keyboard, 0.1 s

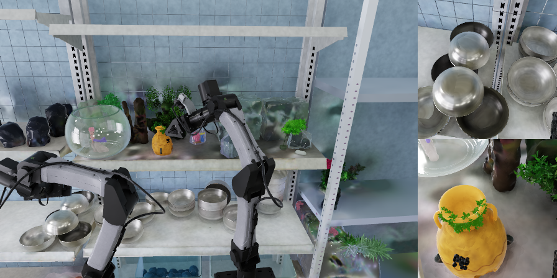R -118 374 990, -80 49 34, 41 4 91, 93. L -510 535 846, -11 55 83, 99 -3 16, 94. Camera 833, 0 38 92, 100 -1 0

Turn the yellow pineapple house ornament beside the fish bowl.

R> d5 f6 w3 l1
